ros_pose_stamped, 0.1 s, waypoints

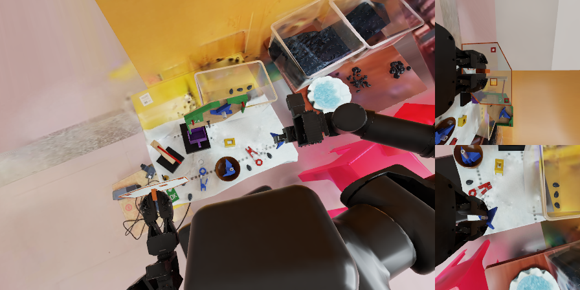R 264 -331 79, 17 -3 -98, -27 -96 -2, 13. L 261 185 237, 98 -20 0, -20 -98 0, 12. Camera 158 26 900, 24 -13 -96, -45 -89 1
right_pose: {position: {x: 0.2641, y: -0.3306, z: 0.0794}, orientation: {x: 0.987, y: -0.134, z: 0.087, w: 0.004}}
right_gripper: {position: 0.0129}
left_pose: {position: {x: 0.2610, y: 0.1851, z: 0.2366}, orientation: {x: 0.702, y: -0.072, z: 0.705, w: 0.070}}
left_gripper: {position: 0.0121}

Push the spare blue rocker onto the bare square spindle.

right_pose: {position: {x: 0.2720, y: -0.2770, z: 0.0879}, orientation: {x: 0.955, y: -0.144, z: 0.260, w: -0.011}}
right_gripper: {position: 0.0000}
left_pose: {position: {x: 0.2609, y: 0.1850, z: 0.2367}, orientation: {x: 0.703, y: -0.071, z: 0.704, w: 0.071}}
left_gripper: {position: 0.0000}
